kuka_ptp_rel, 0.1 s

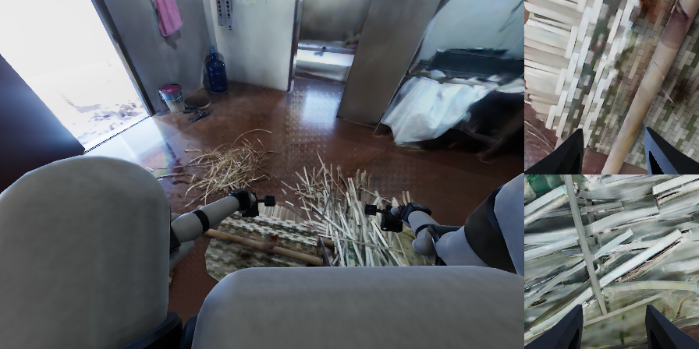R joints -14 23 16 -42 -68 -5 -49, 463 -485 240, 16 -10 -98, 88 -45 18, 40. L joints -21 25 -49 -79 -31 33 -45, 513 109 282, 20 -14 -97, -98 -8 -19, 40. Torso joints 255. Base. Camera 67 62 978, 70 0 -71, 0 -100 -1

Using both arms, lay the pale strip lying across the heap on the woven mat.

R: PTP_REL {A1 -0.22, A2 0.61, A3 -0.39, A4 0.00, A5 -0.39, A6 -0.85, A7 -0.43}
R: GRIP(40.1)
L: PTP_REL {A1 -0.91, A2 -0.01, A3 -1.08, A4 -0.09, A5 -0.43, A6 -0.29, A7 -1.73}
L: GRIP(39.7)
SET_torso({t1 -7.7})
